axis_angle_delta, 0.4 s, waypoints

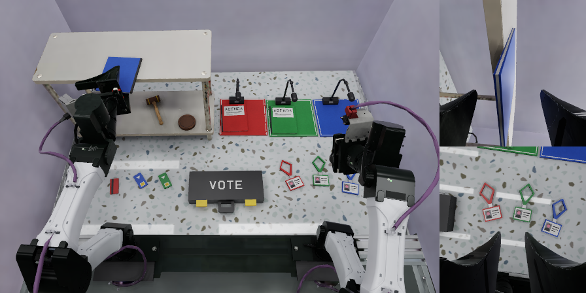R 199 -311 244, 74 10 -67, 14 -99 1, 29. L 381 285 355, 98 18 -9, 9 1 100, 81. Camera -176 -5 964, 49 2 -87, 0 -100 -2

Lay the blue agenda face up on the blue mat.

right position: 0.0 0.0 0.0; gripper: 3.0
left position: -1.1 2.1 -0.2; rotation: -0.02 -0.26 -0.97 8.0; gripper: 8.0
